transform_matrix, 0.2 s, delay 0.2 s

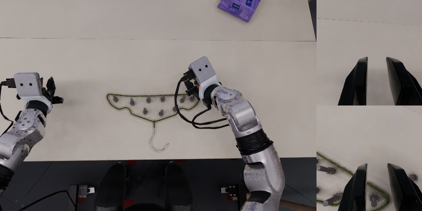R 411 -63 78, 52 45 -73, 65 -76 -1, 24. L 339 334 93, 85 21 -49, 24 -97 0, 22. Camera 151 24 719, 26 -1 -97, 15 -99 5
right matrix: 0.556 0.647 0.522 0.411 0.465 -0.762 0.450 -0.063 0.689 -0.007 -0.725 0.078; gripper: 0.024
left matrix: 0.470 0.244 0.848 0.339 0.122 -0.970 0.212 0.334 0.874 0.004 -0.485 0.093; gripper: 0.022

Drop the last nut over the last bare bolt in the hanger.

right matrix: 0.576 0.572 0.583 0.438 0.401 -0.820 0.408 -0.110 0.712 -0.001 -0.702 0.064; gripper: 0.025
left matrix: 0.470 0.244 0.848 0.339 0.121 -0.970 0.212 0.334 0.875 0.003 -0.485 0.093
